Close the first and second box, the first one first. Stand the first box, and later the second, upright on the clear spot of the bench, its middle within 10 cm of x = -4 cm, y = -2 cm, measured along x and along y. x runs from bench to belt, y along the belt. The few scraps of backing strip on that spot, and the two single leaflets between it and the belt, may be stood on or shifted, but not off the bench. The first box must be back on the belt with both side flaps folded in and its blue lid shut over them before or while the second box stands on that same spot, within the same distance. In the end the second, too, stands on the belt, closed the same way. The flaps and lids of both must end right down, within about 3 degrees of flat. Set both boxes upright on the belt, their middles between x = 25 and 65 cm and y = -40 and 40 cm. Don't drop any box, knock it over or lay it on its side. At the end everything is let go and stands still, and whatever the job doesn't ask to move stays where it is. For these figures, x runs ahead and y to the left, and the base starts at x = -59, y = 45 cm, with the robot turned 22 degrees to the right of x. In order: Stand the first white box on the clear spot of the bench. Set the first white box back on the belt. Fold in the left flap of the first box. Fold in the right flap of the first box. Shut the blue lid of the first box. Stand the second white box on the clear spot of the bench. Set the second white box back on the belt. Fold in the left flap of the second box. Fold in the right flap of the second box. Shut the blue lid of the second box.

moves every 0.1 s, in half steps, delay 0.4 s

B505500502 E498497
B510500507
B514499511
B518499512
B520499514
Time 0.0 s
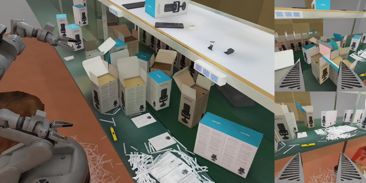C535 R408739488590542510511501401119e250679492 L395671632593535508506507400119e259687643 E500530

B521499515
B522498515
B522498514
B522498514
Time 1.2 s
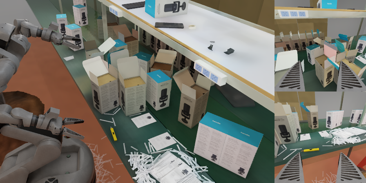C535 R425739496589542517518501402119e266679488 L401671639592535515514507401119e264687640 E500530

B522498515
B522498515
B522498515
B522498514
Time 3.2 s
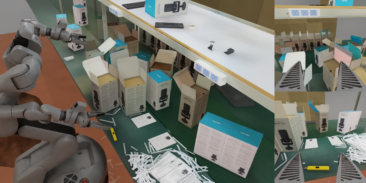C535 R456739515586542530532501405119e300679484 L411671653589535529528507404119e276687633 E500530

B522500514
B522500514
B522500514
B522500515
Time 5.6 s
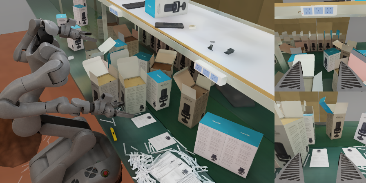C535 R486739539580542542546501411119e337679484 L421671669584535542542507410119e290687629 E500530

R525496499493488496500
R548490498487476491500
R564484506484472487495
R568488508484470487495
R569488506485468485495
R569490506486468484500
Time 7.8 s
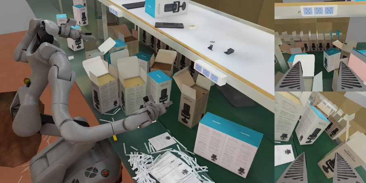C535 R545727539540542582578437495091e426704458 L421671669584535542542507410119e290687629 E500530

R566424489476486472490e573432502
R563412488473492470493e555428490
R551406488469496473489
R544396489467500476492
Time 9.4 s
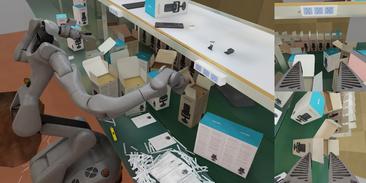C535 R571692536544562565546422543057e461677462 L421671669584535542543507410119e290687629 E500530

R534524538502504496500
R529530535
R524534533
R503524504502500501492
R482514477503500499492
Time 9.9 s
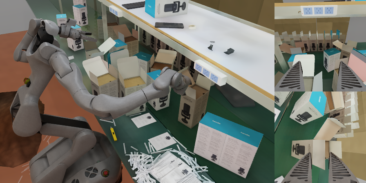C535 R575699543544562565546423544057e463679465 L421671669584535542543507410119e290687629 E500530

R476520472500500500473
R475532478496500503477
R480532483496500503466e485518494
R486518488499500502477e488522501
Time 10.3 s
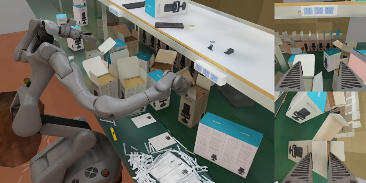C535 R577702545545560566545421542049e463682467 L420671669584535542543507410119e290687629 E500530

R489516499501500503494
R496510500
R507510508510500489500
R517512515521500477500
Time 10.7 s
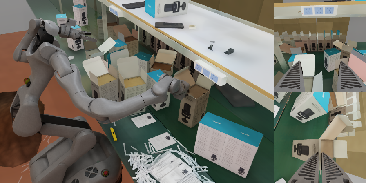C535 R573706541544561565546422542003e459683463 L420671669584535542543507410119e290687629 E500530

R512512520525498474498
R512508520524500476498
R514504521524500476498
R518502523524500476498e487552534
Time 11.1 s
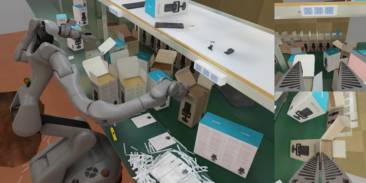C535 R576705542550551570538415536002e456688463 L421671669584535542543507410119e290687629 E500530

R518500521523498478498
R519498524523498478498
R520492522521500482498
R517486520518500482498
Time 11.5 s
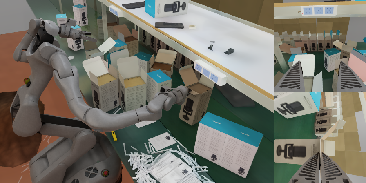C535 R579703546558528577520404520002e451697467 L421671669584535542543507410119e290687629 E500530

R510466512510500489498
R504448505
R504450502
R505466498
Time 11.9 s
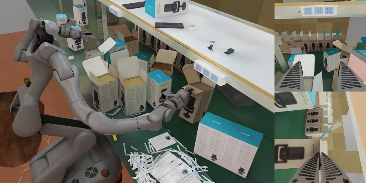C535 R583703550560509580506400507002e451703473 L421671669584535542543507410119e290687629 E500530

R504480497
R505480496
R505480496
R504484497
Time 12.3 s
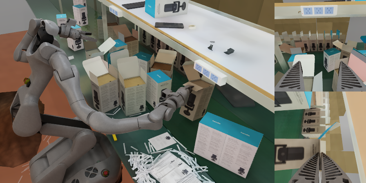C535 R583699551559509580506400506003e452704474 L421671669584535542543507410119e290687629 E500530

R503490499
R502494501
R500496500
hold
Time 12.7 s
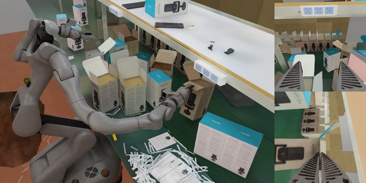C535 R583698551560508580505400505002e452704474 L421671669584535542543507410119e290687629 E500530

hold
hold
hold
R480510490
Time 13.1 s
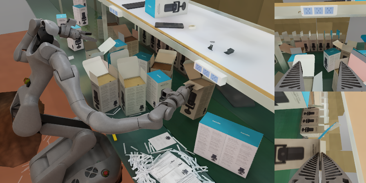C535 R583697551560507580505400505002e452704474 L421671669584535542543507410119e290687629 E500530

R458518481501504498498
R440524476500506500498
R431530477499504502498
R429526476499504502498
R430522475501506503498
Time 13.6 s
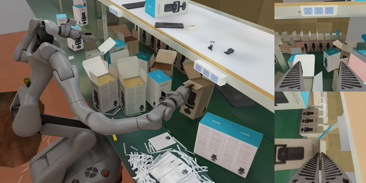C535 R580695548561504579503400503002e447705471 L421671669584535542543507410119e290687629 E500530

R430520475501506503498
R430522475499506502498
R431520473
R432520471498506504498
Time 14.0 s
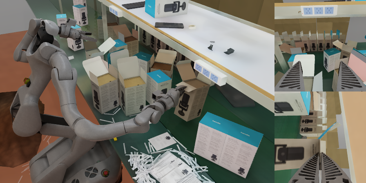C535 R567695542565503576501400502003e432709465 L421671669584535542543507410119e290687629 E500530

R431520473499506502498
R431518473499506502498
R433516472499508502498
R433514472499508502498
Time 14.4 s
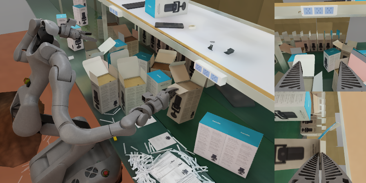C535 R554695536568502573501400502003e416712462 L421671669584535542543507410119e290687629 E500530

R434514470499508502498e411486497
R434514470499508502498e411480497
R433516469498506504498
R433514468499506502498
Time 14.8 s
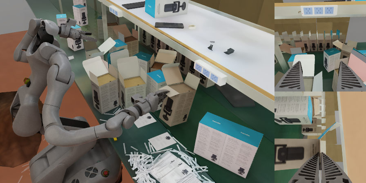C535 R541696531571501570501400501003e399712462 L421671669584535542543507410119e290687629 E500530

R432512471
R431512473
R431512473498502504498
R430512475
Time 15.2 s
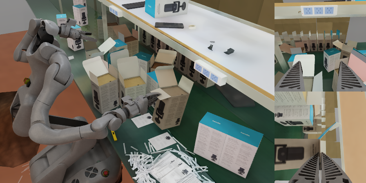C535 R528696524575501566501400501003e382709463 L421671669584535542543507410119e290687629 E500530

R430512475
R430512475
R432514476499502502498
R432514476
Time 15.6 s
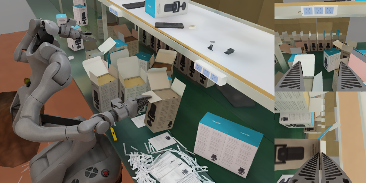C535 R515696518576501565501400500003e369703465 L421671669584535542543507410119e290687629 E500530

R430516475e447462524
R432520476
R437526478
R442530481
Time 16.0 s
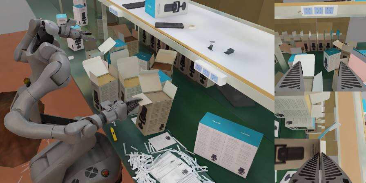C535 R500696512577500564500400500003e356697470 L421671669584535542543507410119e290687629 E500530

R463534490
R482538495
R494530499
R495520504e498496499
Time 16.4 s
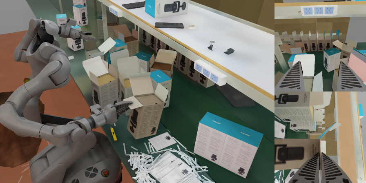C535 R490699508577501564500400501003e350693474 L421671669584535542543507410119e290687629 E500530

R490516502499500502498e490484493
R487516495497500505498
R472518488494500511498
R464520483493500514498
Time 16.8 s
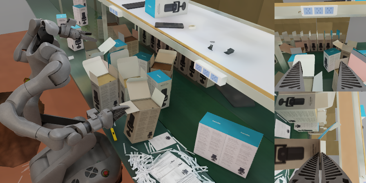C535 R488704507577501564501400501003e348693477 L421671669584535542543507410119e290687629 E500530

R472518488494498512498
R473518491494498511498e483456485
R472518490494498511498
R473518491494500512498
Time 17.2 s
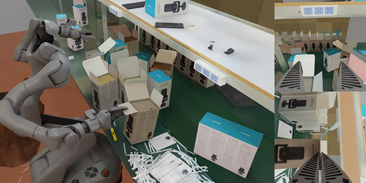C535 R484706504577507563505400504003e346688475 L421671669584535542543507410119e290687629 E500530

R479516493494500511498
R483516493497500505498
R485514494
R485514494e496484495
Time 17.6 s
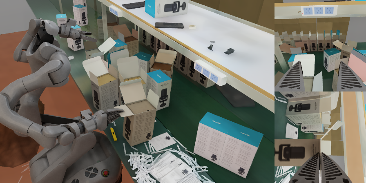C535 R480707502576513564511401507002e343681473 L421671669584535542543507410119e290687629 E500530

R487514495e495482493
R487520495
R487518495
R490516497
